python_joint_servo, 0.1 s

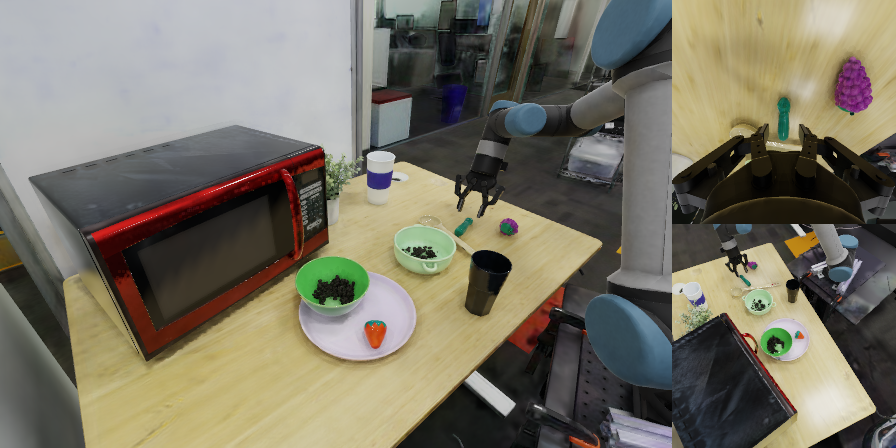R joints -236 -58 93 -104 -75 34, 471 -352 62, 2 42 -91, -100 5 0, 47. Camera 297 569 561, 49 -68 -54, -82 -58 0
arm.servo_j([-4.123, -1.019, 1.629, -1.824, -1.315, 0.588])
arm.gripper.move(0.047)

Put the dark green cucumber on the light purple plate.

arm.servo_j([-4.124, -0.978, 1.648, -1.885, -1.313, 0.595])
arm.gripper.move(0.038)
